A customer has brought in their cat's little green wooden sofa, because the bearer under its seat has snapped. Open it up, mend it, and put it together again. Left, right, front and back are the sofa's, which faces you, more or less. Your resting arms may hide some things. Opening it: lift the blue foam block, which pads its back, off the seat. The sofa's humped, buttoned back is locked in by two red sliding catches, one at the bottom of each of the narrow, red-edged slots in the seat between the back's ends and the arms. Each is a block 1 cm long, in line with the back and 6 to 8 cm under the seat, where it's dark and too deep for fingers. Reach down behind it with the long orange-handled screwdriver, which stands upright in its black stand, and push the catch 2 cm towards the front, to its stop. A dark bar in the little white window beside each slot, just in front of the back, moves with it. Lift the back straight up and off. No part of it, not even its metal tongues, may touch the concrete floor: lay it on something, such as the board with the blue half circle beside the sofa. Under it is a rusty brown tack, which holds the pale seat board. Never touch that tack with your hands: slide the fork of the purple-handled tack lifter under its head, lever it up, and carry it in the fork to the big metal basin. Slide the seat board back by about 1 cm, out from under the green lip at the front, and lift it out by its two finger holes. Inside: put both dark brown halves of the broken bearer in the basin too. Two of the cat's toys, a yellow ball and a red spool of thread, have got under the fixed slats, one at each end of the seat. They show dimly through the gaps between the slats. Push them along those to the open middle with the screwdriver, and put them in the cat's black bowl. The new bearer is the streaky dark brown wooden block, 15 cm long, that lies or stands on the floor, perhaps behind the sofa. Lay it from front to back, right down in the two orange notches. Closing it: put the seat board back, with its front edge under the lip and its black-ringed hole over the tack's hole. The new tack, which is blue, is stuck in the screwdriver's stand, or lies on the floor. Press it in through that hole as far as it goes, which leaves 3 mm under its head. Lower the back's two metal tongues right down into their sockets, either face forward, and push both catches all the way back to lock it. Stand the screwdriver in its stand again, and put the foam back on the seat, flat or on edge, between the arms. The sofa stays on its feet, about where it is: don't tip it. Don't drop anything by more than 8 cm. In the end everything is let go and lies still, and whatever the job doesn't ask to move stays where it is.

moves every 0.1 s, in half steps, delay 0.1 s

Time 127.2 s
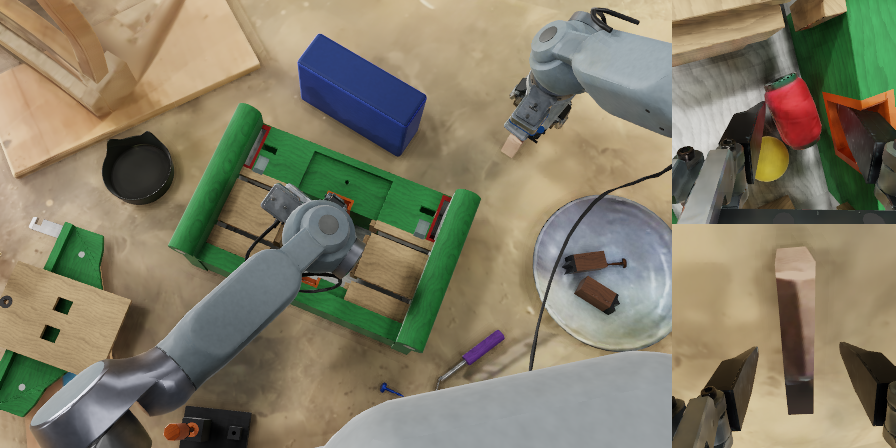C574 R585784381513598517421500561056e603645313 L491790338500593536559470575047e430697246

hold
hold
L498480498500500500519
L497464495498500502519
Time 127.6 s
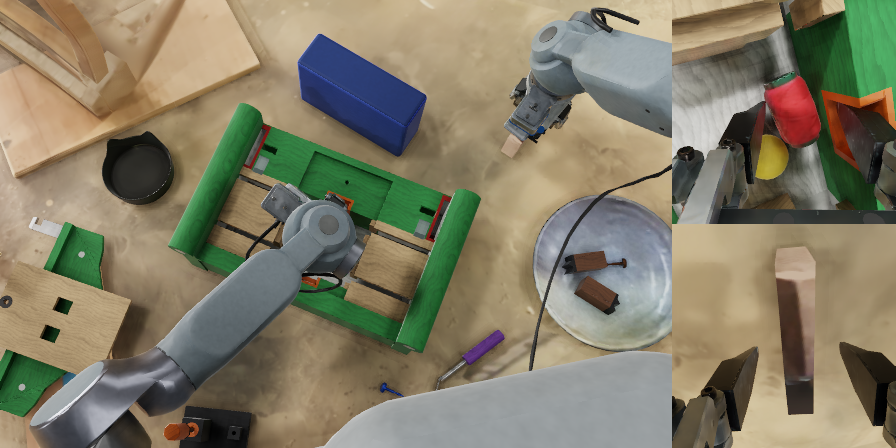C574 R585784381513598517421500561056e603645313 L491789337500593536559471575050e430696246

L498448500500500500513
L498440500500500500500
L496446497
L502454500
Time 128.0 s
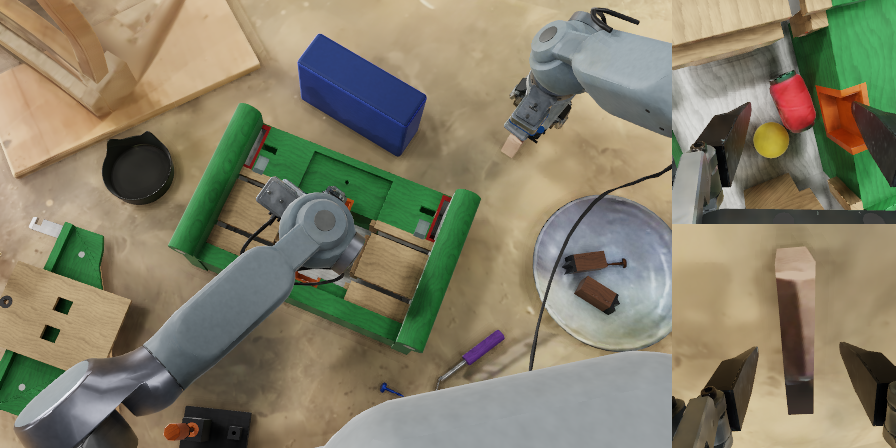C574 R585784381513598517421500561056e603645313 L489780336499594534559473576065e427695247

L500476500
L502490502
hold
hold
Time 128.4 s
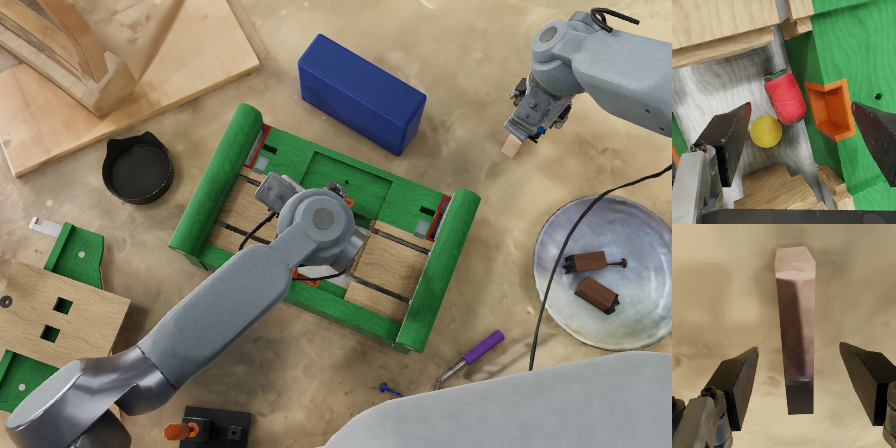C574 R585784381513598517421500561056e603645313 L490776335500594535559472576065e425694247

L501494504500522510500
L503490505503544521500
L503492507505558527500
L506496503503566531500
L505498505503568531500
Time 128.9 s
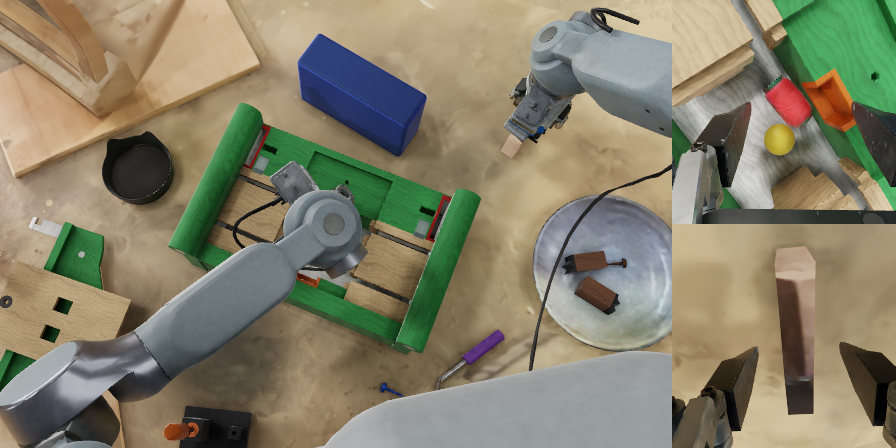C574 R585784381513598517421500561056e603645313 L490774336497593537584483551065e422690252

L505498507505568529500
L504502503505568531500
L506504503505568531500e491474529
L506506503503558527500e493476529
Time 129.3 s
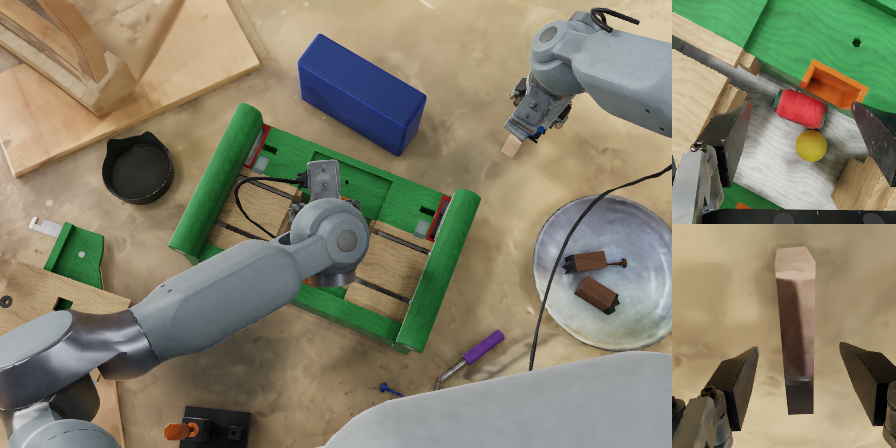C574 R585784381513598517421500561056e603645313 L491774337496591542600503502065e419684260

L502512500502548523500
L500508502502526513500
L496504501499506504500
hold
